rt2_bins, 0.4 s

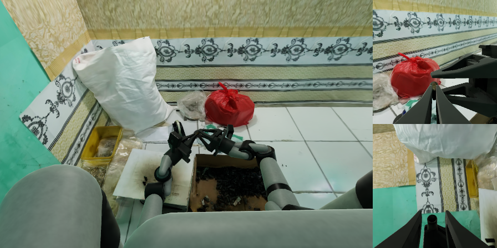R 552 1 265, 54 84 5, -7 11 -99, 27. L 533 31 272, 70 -70 14, -70 -71 -7, 4. Base. Camera 62 60 818, 70 0 -71, -1 -100 -1

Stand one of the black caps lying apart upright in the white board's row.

0 123 120 127 128 128 128 175 121 134 128 128 128 127 252 128 128 128
